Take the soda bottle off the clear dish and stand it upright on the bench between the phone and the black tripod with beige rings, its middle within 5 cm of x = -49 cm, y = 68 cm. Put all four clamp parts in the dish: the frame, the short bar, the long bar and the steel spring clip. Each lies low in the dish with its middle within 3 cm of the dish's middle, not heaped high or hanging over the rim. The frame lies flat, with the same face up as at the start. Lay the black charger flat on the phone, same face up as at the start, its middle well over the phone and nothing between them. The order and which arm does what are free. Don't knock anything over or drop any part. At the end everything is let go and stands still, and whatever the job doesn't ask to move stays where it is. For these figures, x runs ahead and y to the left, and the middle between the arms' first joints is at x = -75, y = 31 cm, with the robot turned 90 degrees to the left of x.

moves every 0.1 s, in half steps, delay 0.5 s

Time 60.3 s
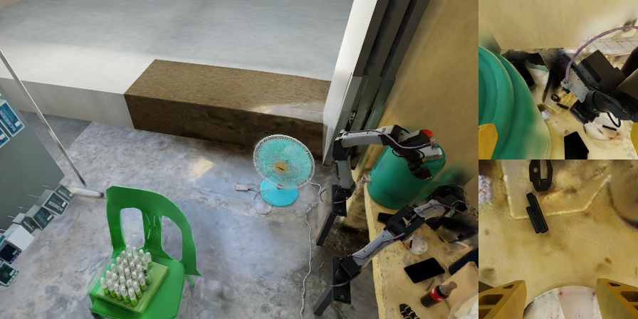C547 R744815435532592522559499419051 L713732454581557483478501402094

R539510535511502487500
R530510527508502490500
R526512520506502492500
R523514517504502493500
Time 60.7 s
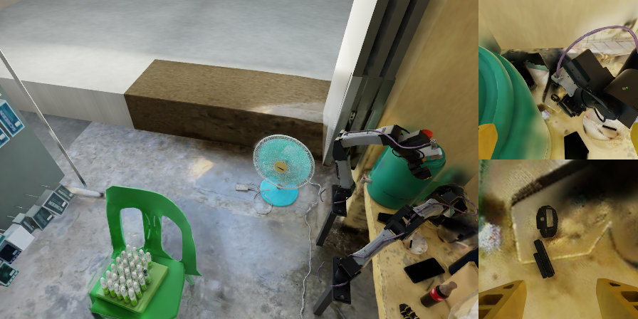C547 R751816442541587528557500418051 L713732454581557483478501402094

R520514513505500495500
R518510512505500495500
R518508512504500493500
R518508514504500493500
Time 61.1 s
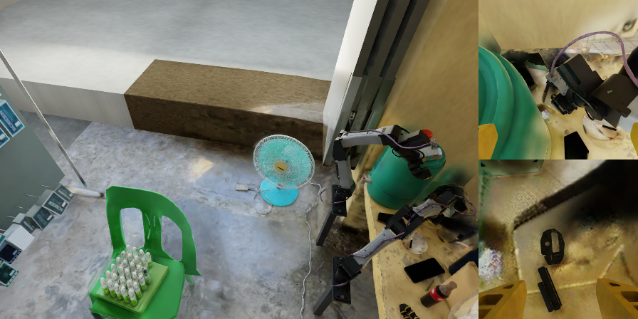C547 R755819447543585530556501417051 L713732454581557483478501402094

R518508512504500493500
R513506511
R512502507
R510498506
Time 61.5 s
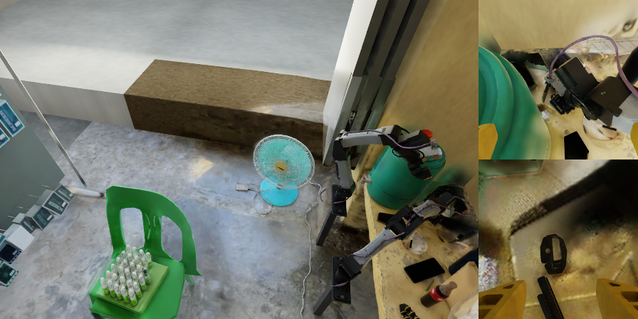C547 R756823447543585530556501417051 L713732454581557483478501402094

R510498506
R510498506
R509500504
R509498504
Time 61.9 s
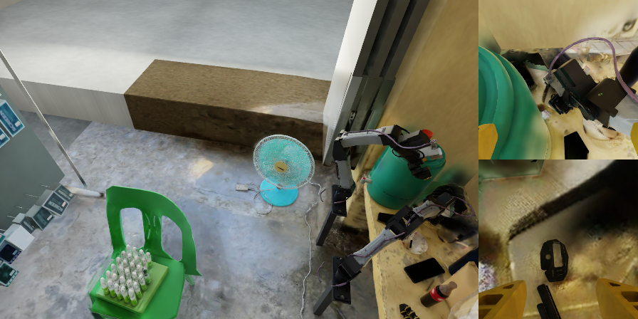C547 R757824448544584531556501417051 L713732454581557483478501402094

R507500504
R509498504
R509498504
R509500504
R509500504
R507500504
R509498504
R507500504
R507500504
R507500504
R507500504
R507500504
R507500504
R505502503
R504504501
hold
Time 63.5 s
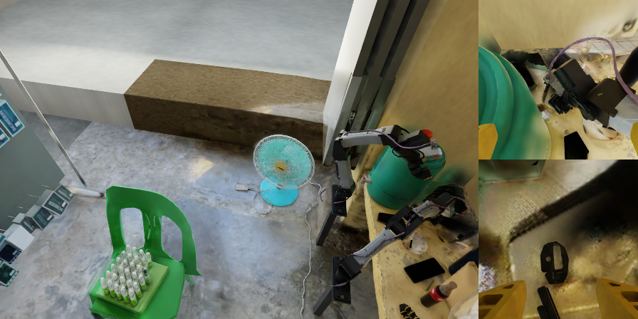C547 R757824449545584531556501417051 L713732454581557483478501402094

hold
hold
R506508509500498500500
R511516518502494499500
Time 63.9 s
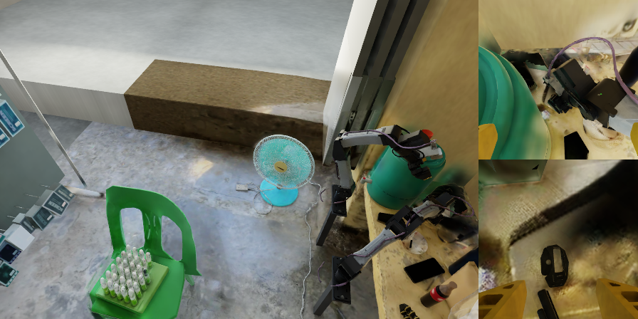C547 R757824449546583532556501417051 L713732454581557483478501402094

R510522520500492500500
R503526520501490502500
R500524516501492502500
R500520515501492502500
R501516512501492502500
R501514512502492499500
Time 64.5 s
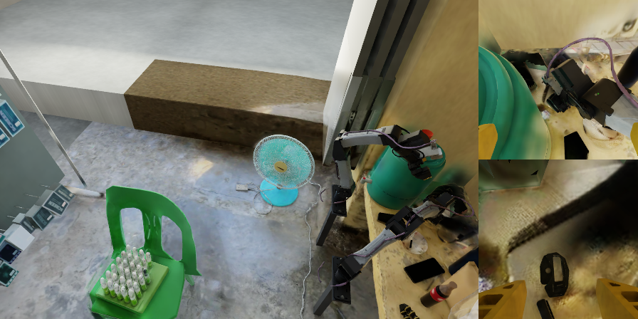C547 R760826451546583532556501417051 L713732454581557483478501402094

R500512508500494500500
R498512507500494500500
R498512507500494500484
R497512505500494500484
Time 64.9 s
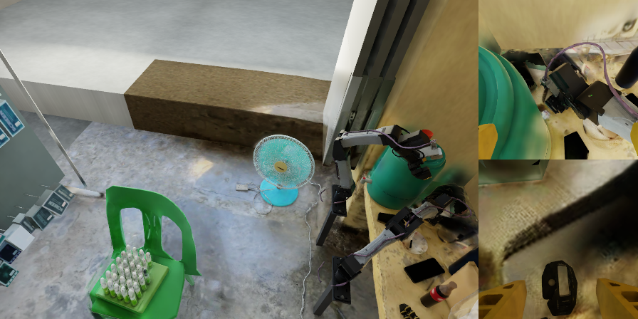C547 R760830452545583533557501418051 L713732454581557483478501402094

R495512503499494502491
R493512504499494502500
R493512504499494502500
R493512504499494502500
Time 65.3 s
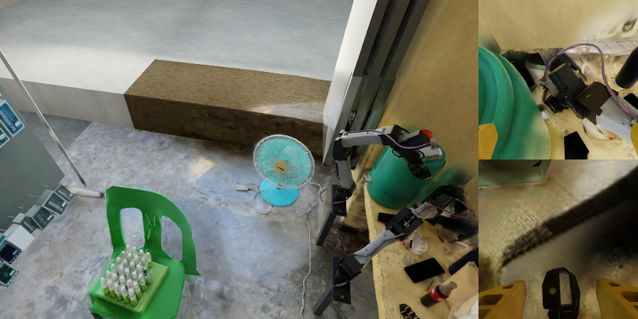C547 R761831453546583533557501418044 L713732454581557483478501402094

R493512504499494502465
R493512504499494502465
R492512502499494504475
R492510502499496504475
R492510502499496504475
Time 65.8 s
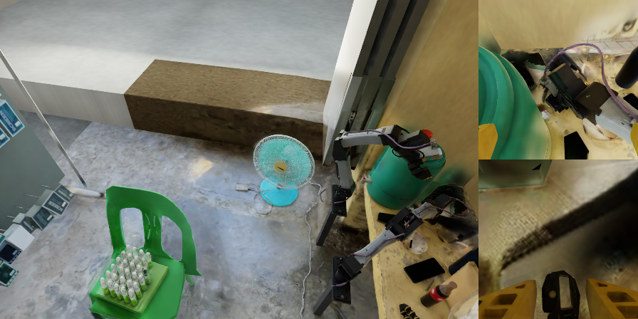C547 R761831453546582533558501418036 L713732454581557483478501402094

R492484500
R492456500
R490428494
R491404488499502502490
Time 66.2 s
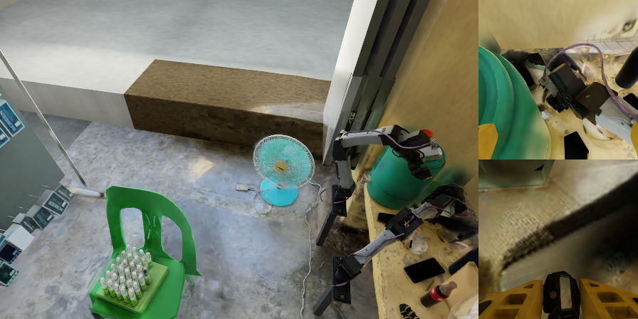C547 R761831453546582534559501419026 L713732454581557483478501402094

R487402481
R484406473497504503490
R483454474495504505490
R485490475495504505490
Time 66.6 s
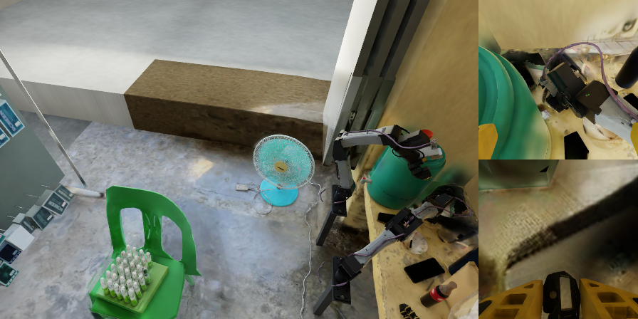C547 R761828454545583535560501420026 L713732454581557483478501402094

R487512476495504505490
R497494482
R512458491505504488490
R519442495508504483490
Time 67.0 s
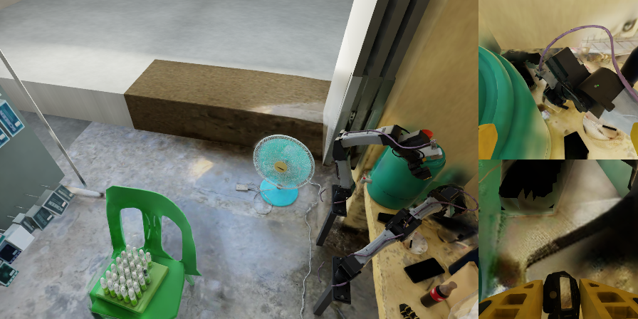C547 R761815454546581536560501420026 L713732454581557483478501402094

R517448493507504486490
R517448493507504486490
R517442493507504486490
R514440492505504488490
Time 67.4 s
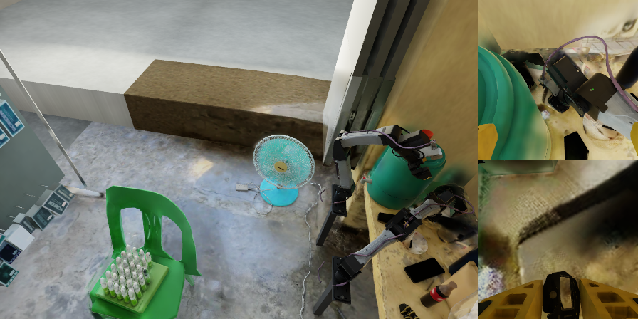C547 R757826452539587531560502420026 L713732454581557483478501402094

R514434492505504488490
R514430492505504486490
R514430492505504486490
R514430492505504486490
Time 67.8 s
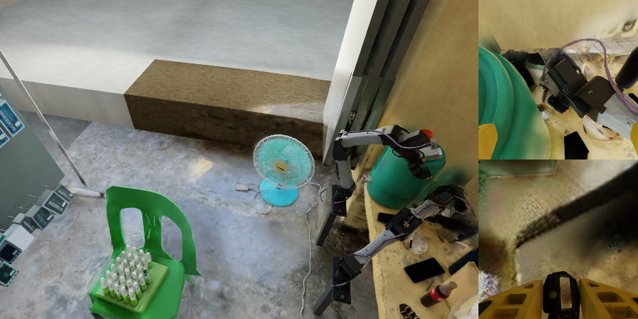C547 R757828452539586532560502420026 L713732454581557483478501402094

R514432492505504488490
R512432491505504488490
R512436492505504488490
R510444491504504491490
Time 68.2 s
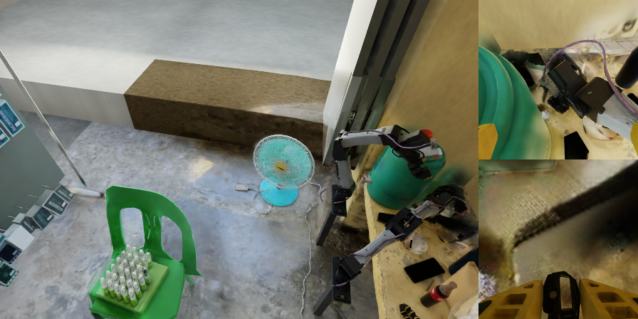C547 R757828452539586532560502420026 L713732454581557483478501402094

R510452491504504491490
R509456489502504493490
R509456489502504493490
R510454491502504493490
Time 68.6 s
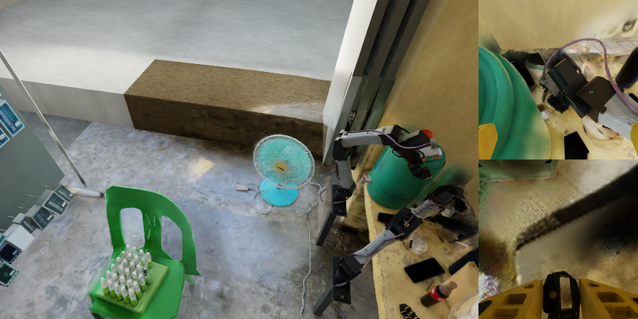C547 R758826452541585532560502420026 L713732454581557483478501402094

R510454491502504493490
R510454491502504493490
R510454491502504493490
R510454491502504493490
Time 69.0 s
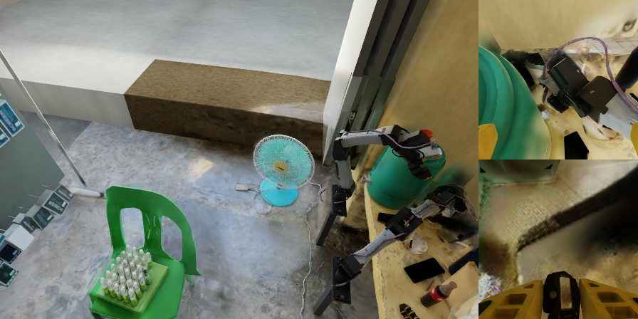C547 R758826452541585533560502420026 L713732454581557483478501402094

R508458492502504493490
R506464492503502495490
R503474495
R501488496
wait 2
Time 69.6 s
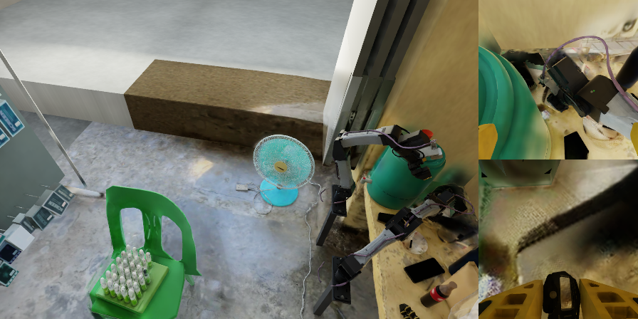C547 R758824452542585532559501420026 L713732454581557483478501402094

hold
R488494485499502502490
R476488473499504502490
R457482456497508505490
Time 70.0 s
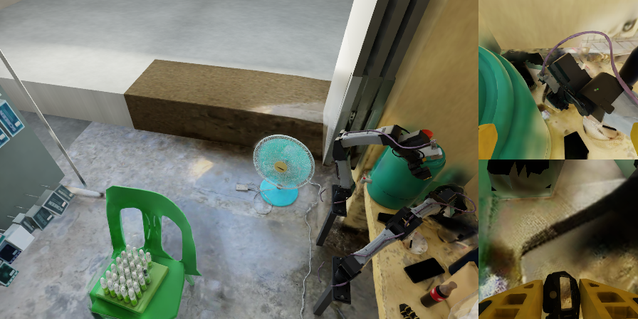C547 R759820452544583533559500419026 L713732454581557483478501402094

R455472448497510503490
R463472454499510502490
R464476452500512500490
R456490446499512502490
R448498439497514505490
R450498439500514500490
